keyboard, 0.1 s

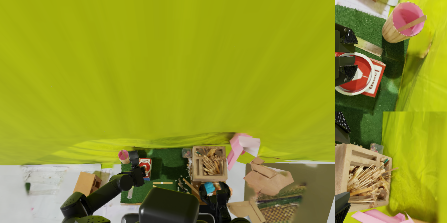R 252 1396 216, -11 57 82, 99 0 13, 82. L -157 1511 305, -9 94 33, 96 -1 28, 7. Camera 1600, 1 91 41, 100 -1 0

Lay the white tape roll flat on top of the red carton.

L> z15
